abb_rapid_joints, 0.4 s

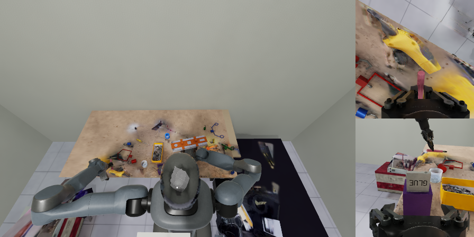R joints -11 47 -57 97 39 2 -38, 314 99 65, -17 89 -43, 98 19 0, 93. L joints 34 18 39 -105 55 -17 16, 320 591 60, 39 13 -91, -46 88 -7, 13. Camera -122 -9 1254, 62 3 -78, 1 -100 -3
T_ROB_R: MoveAbsJ [-10.5,47.1,-56.6,96.6,38.7,2.1,-37.8], vmax, fine, tool0;
T_ROB_R: g_MoveTo 93.2;
T_ROB_L: MoveAbsJ [34.2,18.4,38.8,-105.4,55.4,-16.6,15.6], vmax, fine, tool0;
T_ROB_L: g_MoveTo 13.2;

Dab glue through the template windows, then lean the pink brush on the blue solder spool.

T_ROB_R: g_MoveTo 94.4;
T_ROB_L: MoveAbsJ [34.4,22.9,27.8,-111.7,27.9,-27.8,27.6], vmax, fine, tool0;
T_ROB_L: g_MoveTo 0.0;
